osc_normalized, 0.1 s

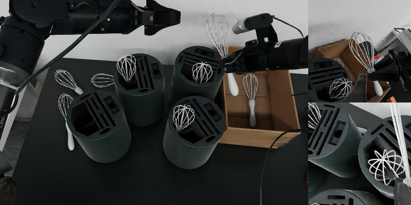R 482 -84 311, 39 55 -74, 62 -75 -24, 14. L 447 80 468, 48 -80 -36, -58 -60 55, 76. Camera 86 44 800, 47 6 -88, 13 -99 0

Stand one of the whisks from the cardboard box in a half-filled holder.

[0.002, 0.100, 0.079, 0.021, -0.110, 0.053, 0.85, 0.000, 0.000, 0.000, 0.000, 0.000, 0.000, -0.52]
